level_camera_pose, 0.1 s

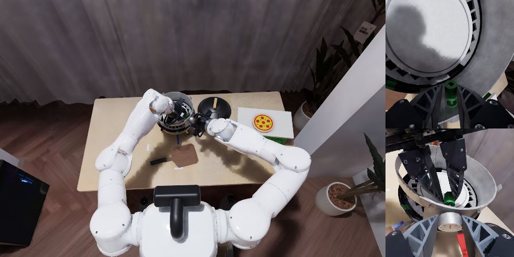R -9 1047 655, -59 57 57, 53 -26 81, 32. L -51 1044 678, 45 86 26, 50 -48 72, 18. Camera 1224, -1 87 50, 100 1 0
R498762414441557557553474581032 L487761420545586526550452572018

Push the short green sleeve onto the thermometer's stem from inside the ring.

R498762414441557557553474581000 L489761419545586526550452572000
